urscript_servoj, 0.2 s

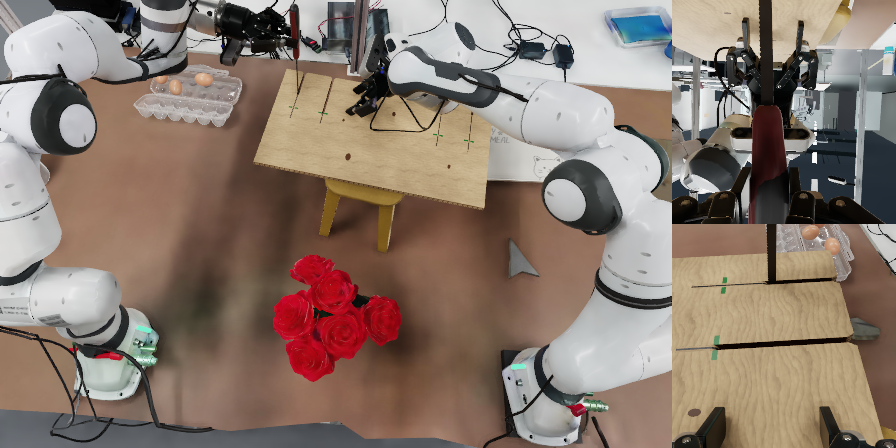R joints 20 34 18 -89 33 146 -71, 619 -3 257, 11 64 -76, 98 -17 0, 71. L joints 5 33 -21 -85 -75 102 -68, 652 148 419, -13 -98 -12, 99 -12 -4, 30. Camera -206 -18 1196, 44 3 -90, 9 -100 2
servoj([0.3459, 0.5920, 0.3222, -1.5587, 0.5833, 2.5507, -1.2437]) # right
rq_move(51) # right
servoj([0.0801, 0.5806, -0.3618, -1.4782, -1.3140, 1.7745, -1.1883]) # left
rq_move(169) # left

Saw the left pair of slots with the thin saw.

servoj([0.3409, 0.6166, 0.3259, -1.5531, 0.5873, 2.5576, -1.2641]) # right
rq_move(52) # right
servoj([0.0738, 0.6389, -0.3523, -1.4706, -1.2918, 1.7705, -1.2035]) # left
rq_move(255) # left
